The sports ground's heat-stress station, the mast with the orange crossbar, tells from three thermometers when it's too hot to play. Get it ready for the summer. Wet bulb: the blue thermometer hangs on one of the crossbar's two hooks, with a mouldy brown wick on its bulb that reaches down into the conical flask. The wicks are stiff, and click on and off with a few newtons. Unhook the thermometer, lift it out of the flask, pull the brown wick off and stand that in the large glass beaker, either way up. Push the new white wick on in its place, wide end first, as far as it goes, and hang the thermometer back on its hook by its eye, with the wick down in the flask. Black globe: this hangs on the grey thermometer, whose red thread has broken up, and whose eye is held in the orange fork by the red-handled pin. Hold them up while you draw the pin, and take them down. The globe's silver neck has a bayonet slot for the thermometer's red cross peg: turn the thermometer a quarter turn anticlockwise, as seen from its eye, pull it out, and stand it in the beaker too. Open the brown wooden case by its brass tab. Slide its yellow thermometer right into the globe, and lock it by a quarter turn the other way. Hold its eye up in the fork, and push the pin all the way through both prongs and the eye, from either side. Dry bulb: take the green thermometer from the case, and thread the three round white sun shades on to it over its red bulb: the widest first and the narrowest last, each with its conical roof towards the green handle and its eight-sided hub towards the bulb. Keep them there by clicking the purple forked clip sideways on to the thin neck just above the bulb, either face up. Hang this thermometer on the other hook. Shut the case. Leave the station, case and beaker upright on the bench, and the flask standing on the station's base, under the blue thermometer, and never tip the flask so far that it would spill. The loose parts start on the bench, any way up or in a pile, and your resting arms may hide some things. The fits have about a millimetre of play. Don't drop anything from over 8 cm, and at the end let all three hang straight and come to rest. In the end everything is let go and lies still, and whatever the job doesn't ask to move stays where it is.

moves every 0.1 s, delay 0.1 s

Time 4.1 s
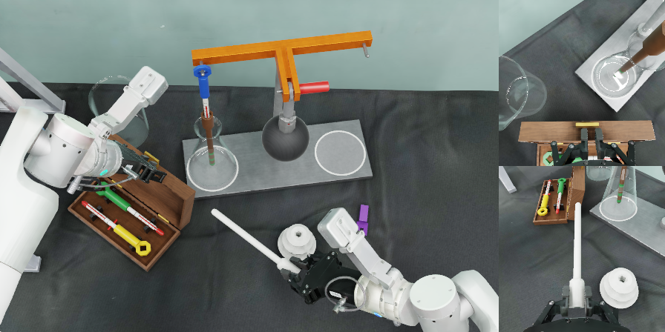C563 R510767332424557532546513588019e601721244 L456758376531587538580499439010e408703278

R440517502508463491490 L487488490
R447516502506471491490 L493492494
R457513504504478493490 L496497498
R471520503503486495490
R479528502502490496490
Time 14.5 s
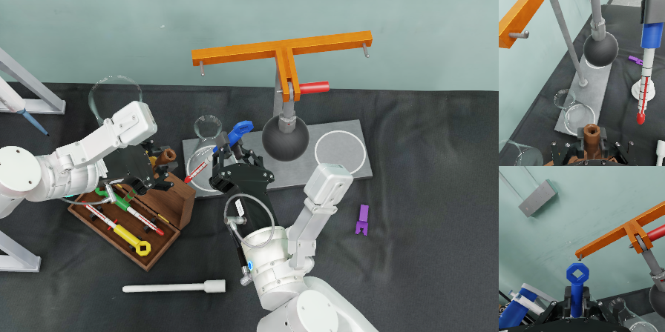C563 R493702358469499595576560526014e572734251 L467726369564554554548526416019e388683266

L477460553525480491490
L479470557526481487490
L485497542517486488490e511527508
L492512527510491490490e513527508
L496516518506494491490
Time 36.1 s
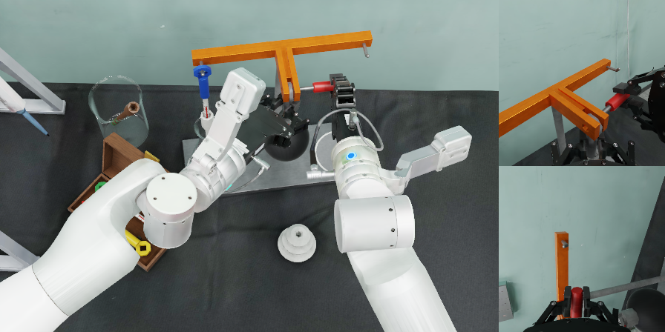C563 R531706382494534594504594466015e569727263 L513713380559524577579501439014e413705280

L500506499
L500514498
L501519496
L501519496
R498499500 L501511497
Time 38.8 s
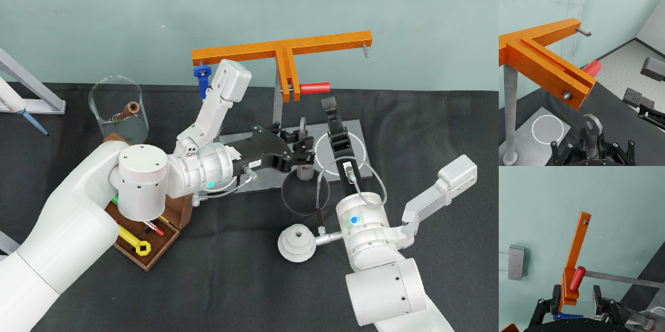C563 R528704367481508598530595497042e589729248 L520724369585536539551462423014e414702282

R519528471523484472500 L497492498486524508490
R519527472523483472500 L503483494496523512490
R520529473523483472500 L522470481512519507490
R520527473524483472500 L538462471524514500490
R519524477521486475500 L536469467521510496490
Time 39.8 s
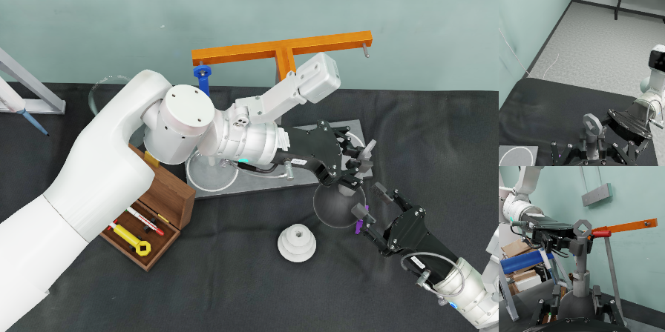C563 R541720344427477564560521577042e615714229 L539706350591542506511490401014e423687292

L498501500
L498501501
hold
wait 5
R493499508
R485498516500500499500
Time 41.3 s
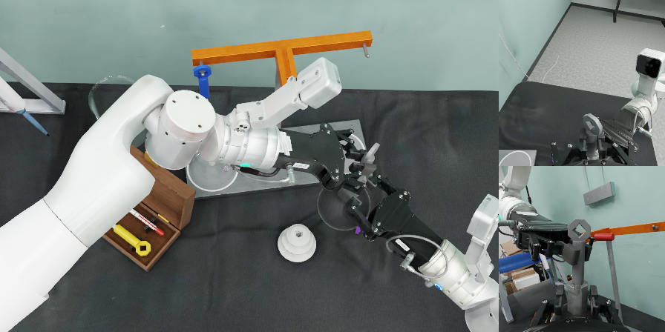C563 R535718349426478564560520577025e612716234 L538706350591542506512489401014e422688291

R500500500500500500488
R500500500500500500488
R500500500500500500488
R501500500499506499490 L500500500501495501490
R501500501498511499490 L500500501502489502490
R500500498497515498490 L500500498502485502490
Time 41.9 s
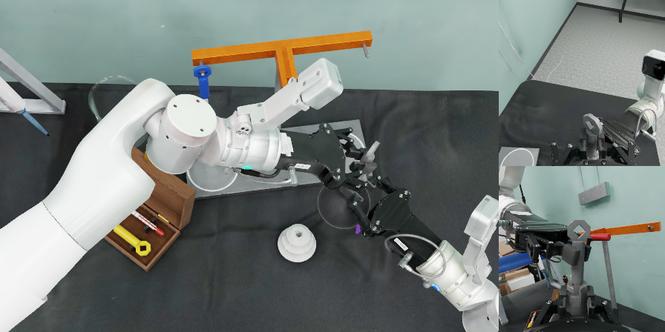C563 R535718350430479568565521573025e612716233 L538706351590542512518490402014e422689291

R500501498497517498490 L500500498503483502490
R500500497497520498490 L500500497504481502490
R500501498496521498490 L500500498504479503490
R499501498495522498490 L500500498504478503490
R499500498496522498490 L501499499504478502490
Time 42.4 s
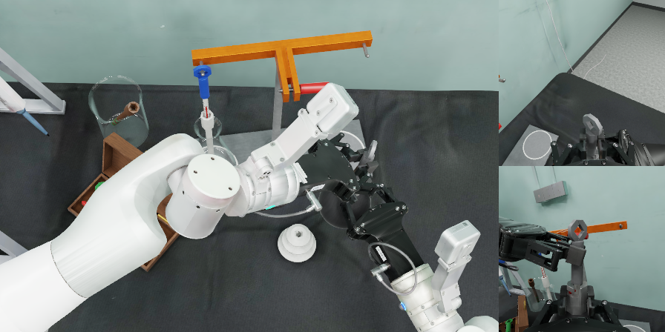C563 R536719350457486589587520545025e612718229 L538706352577545545551497414013e420698288

R499500498496520498490 L500499499504480502490
R499500499496519499490 L500499499503481502490
R498499500497516499490e474523505 L500499500503484502490
R498499500498514500490e475520505 L501499501503487501490
R499501499499507501490 L502497501501494500490
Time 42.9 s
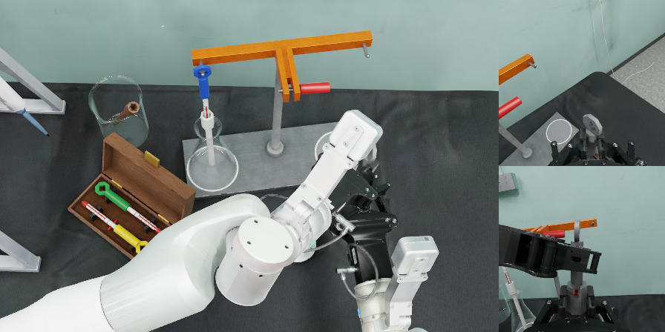C563 R536719350492494599598517509025e602727230 L538706351554544571578505438013e432708287

R498504499500500501490 L502496501
R497511499 L502488503
R497518498 L503482503e503486508
R496521497 L504478504e503483509
R496520497 L504478504
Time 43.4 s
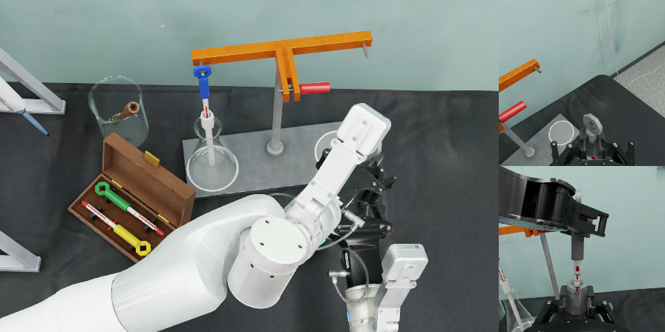C563 R536724349492493599598518509025e599730229 L539700352554544572579504439013e435706288

R495520497 L504479504
R496520497 L504479503
R497512498 L495488503505498496490
R498504500 L486496503509497493490e477508493
R499498500 L462505506512494492490e455516482
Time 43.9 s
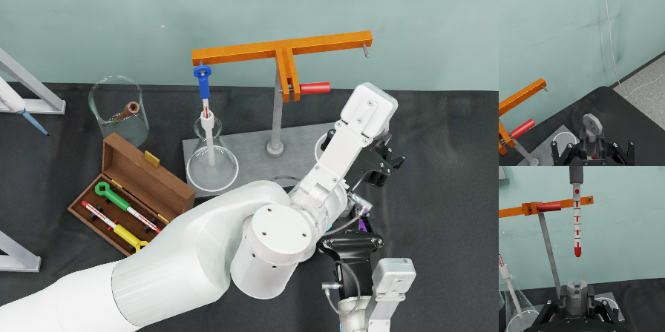C563 R534732348492494600598518509025e598731228 L537692354554536576580504441013e431703288

L442504512516491491490
L430505517513491495490
L428507520509492499490
L427502526508491501490
L427504528507491503490
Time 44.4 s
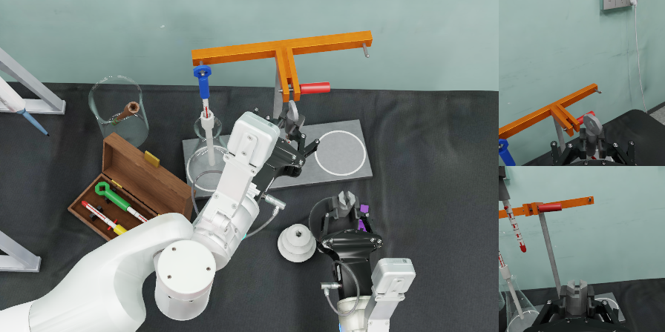C563 R534732348492494599598518509025e597731228 L505692363544514589589509454014e407706276

L429506529506491503490
L428510531505491503490
L430517534503490502490
L430521536503488502490e485501480
L435528536502487500490e494508486
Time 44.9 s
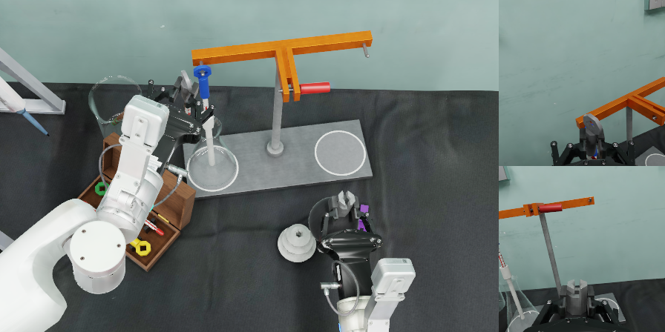C563 R534732348492494599598518509025e597731228 L471697377529506595594516470014e394703264

L438535536501486497490
L445544537500485495490
L451549537499485494490
L465544529498488495490
L475536521499490496490
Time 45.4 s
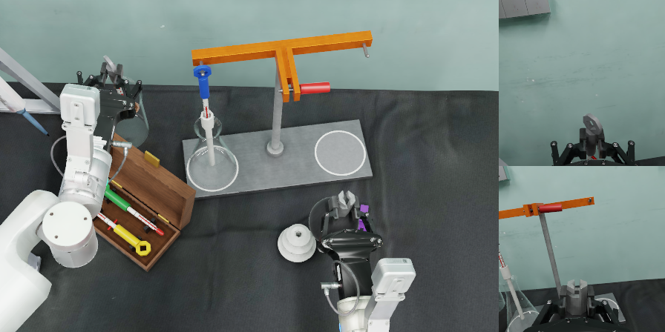C563 R534732348492494599598518509025e597731228 L445715394506504600599508494014e396709263

L483528516499492496490
L485529515499492496490
L492517509499495498490
L498508503
hold
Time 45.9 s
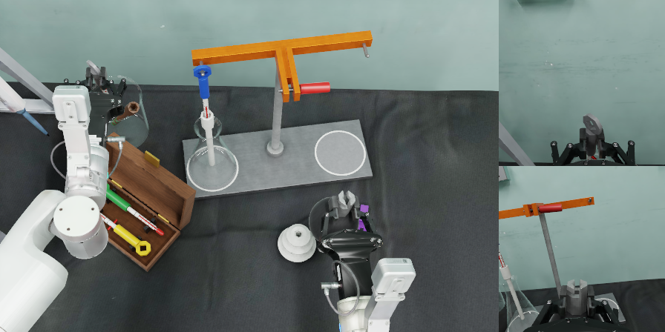C563 R534732348492494599598518509025e597731228 L439725400496505600600504504014e402714265

hold
hold
R493502502501498499490 L497520503499503500490
R486504504502497499490 L495540505498505500490
R471510509504494498490 L491554504497503501490
R459513512506490498490 L493554503
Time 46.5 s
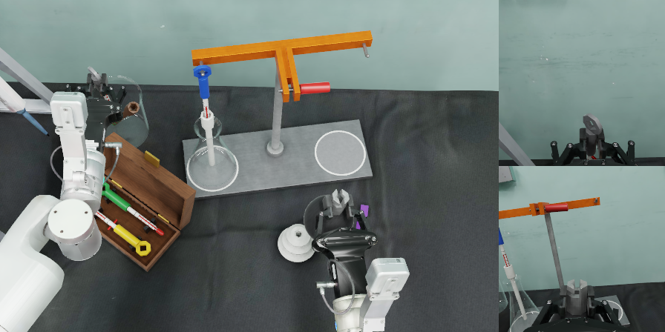C563 R530732350488491599598516513025e596732230 L438734401500505600600503499014e403715265

R458514512507490498490 L495546502
R463512512506492498490 L496539501
R473509509504494498490 L498524501499500500514
R482505506503496499490 L499515500499500500513
R492503503 L501506500500501500510
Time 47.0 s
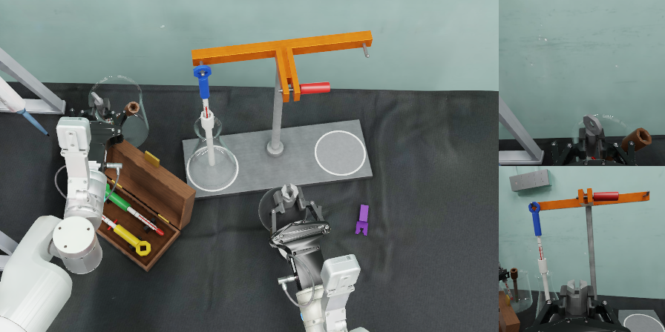C563 R514737354474481595595511528025e587735237 L435751402501507600600503499019e409720266

R496502501 L501503500
L501501489
L501500479
L500499472499502504495
L500499470499505507495
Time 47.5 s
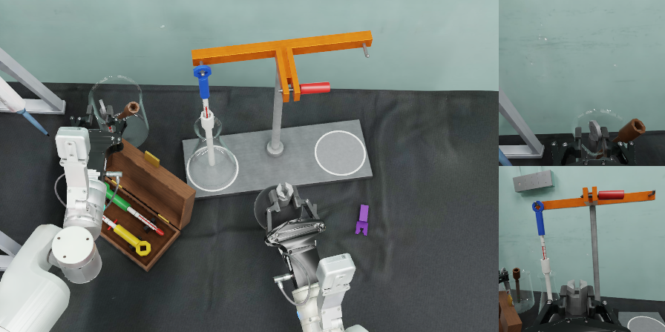C563 R512738355473481594595511529025e586735238 L435751397501507600600504498024e405719263

L502498477498509512500
L502499485497511517500
L503496485496517525500
L504496481494522531500
L502498477494523533500
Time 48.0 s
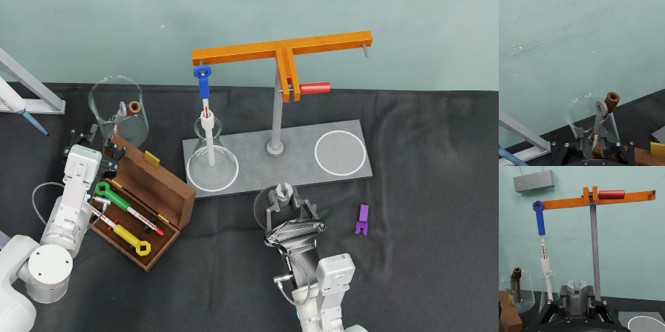C563 R512738355473481594595511529025e586735238 L438751387520517597591533476020e393711257

L503500474495524533500e478469490
L504508470495524533500e482473490
L504511468495523532500
L505518465495524532500
L505521465496524533500
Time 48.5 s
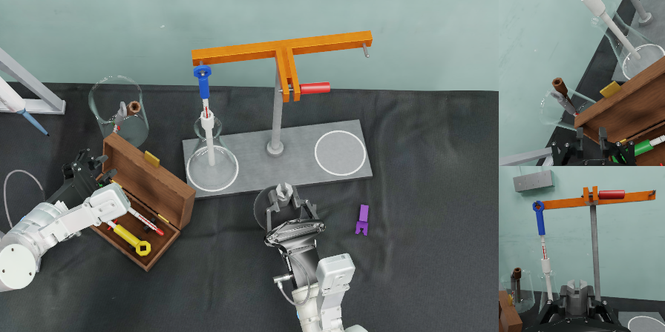C563 R512738355473481594595511529025e586735238 L441755372540546579539570440020e384696253

L504527465496523534500
L506529465497522533500
L506528469497519529500
L506526472497517526500
L505521479498514521500
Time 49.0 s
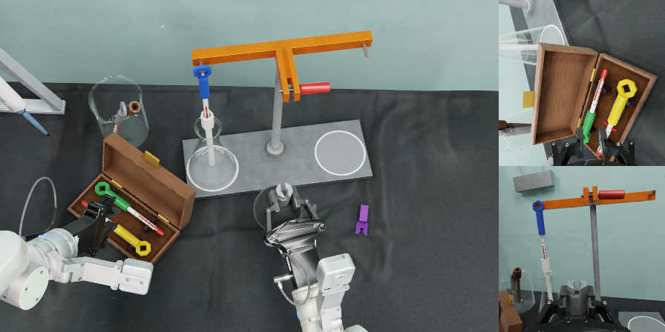C563 R512738355473481594595511529025e586735238 L442770355532573560472568432020e382691253

L506518483498511517500
L504510491499506509500
L505503496
hold
hold
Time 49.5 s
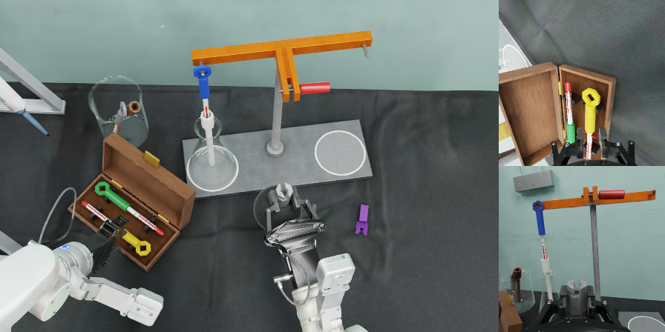C563 R512738355473481594595511529025e586735238 L443775350524580555451559436020e384691256

hold
L503503502
L505507504499501501500
L505513508
L505517511
L503514509
L502510505
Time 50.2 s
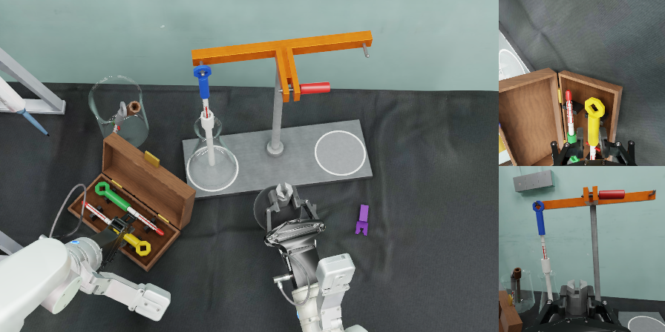C563 R512738355473481594595511529025e586735238 L446780353524580554450558436020e386694260

L500505502499499501485
L499502500499500501485
L499500500500500500491
L499500501500500500492
L499500501500500500492
